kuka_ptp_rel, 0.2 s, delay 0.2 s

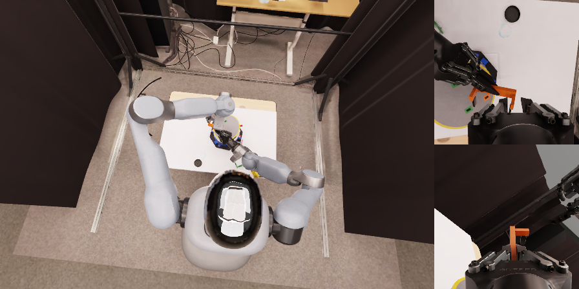R joints -22 57 -60 82 -11 8 34, 503 95 205, 64 76 1, 43 -37 83, 9. L joints -49 -69 95 -92 5 -20 70, 501 118 268, 15 23 -96, 0 97 23, 23. Camera -1 42 1400, 31 2 -95, 10 -99 1

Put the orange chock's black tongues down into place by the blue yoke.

R: GRIP(0.0)
L: PTP_REL {A1 0.09, A2 3.25, A3 -0.69, A4 -0.62, A5 -3.64, A6 4.45, A7 -0.52}
L: GRIP(24.5)
